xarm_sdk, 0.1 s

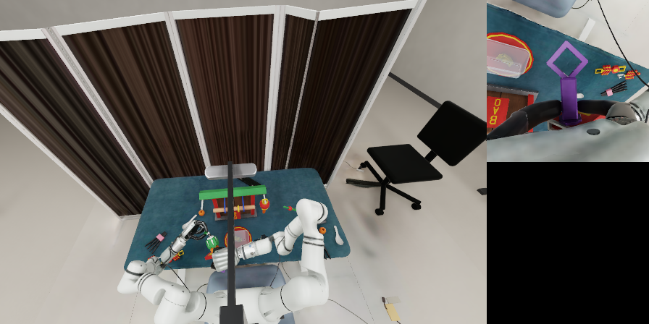R 180 106 318, 33 33 -89, -43 89 17, 15, tips 3 106 104, -9 121 136, -14 82 80, -29 82 69, -48 84 66. L 301 171 324, -48 -82 31, 87 -40 30, 11, tips -6 101 104, 13 111 134, 14 82 76, 29 81 63, 47 85 58. Camera -106 -20 1255, 69 -2 -73, -7 -100 -4
right.set_servo_cartesian([179.9, 106.0, 318.1, 169.4, 25.5, -158.6])
right.set_gripper_position(133)
right.move_thumb(2.6, 106.3, 104.0)
right.move_index(-9.3, 120.6, 135.5)
right.move_middle(-13.6, 82.2, 79.8)
right.move_ring(-29.1, 81.9, 68.7)
right.move_little(-48.3, 84.2, 66.1)
left.set_servo_cartesian([301.2, 171.5, 324.5, 43.9, 64.2, -73.6])
left.set_gripper_position(93)
left.move_thumb(-5.9, 100.9, 103.9)
left.move_index(13.5, 110.9, 133.8)
left.move_middle(13.9, 82.4, 75.7)
left.move_ring(28.8, 81.4, 63.5)
left.move_little(46.8, 85.2, 58.1)

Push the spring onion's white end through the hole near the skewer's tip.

right.set_servo_cartesian([179.9, 105.9, 318.1, 169.4, 25.5, -158.6])
right.set_gripper_position(0)
right.move_index(-9.3, 120.5, 135.5)
left.set_servo_cartesian([299.5, 171.5, 325.4, 43.7, 64.6, -73.7])
left.set_gripper_position(0)
left.move_thumb(-5.9, 100.8, 104.0)
left.move_index(13.5, 110.8, 133.7)
left.move_middle(13.9, 82.4, 75.6)
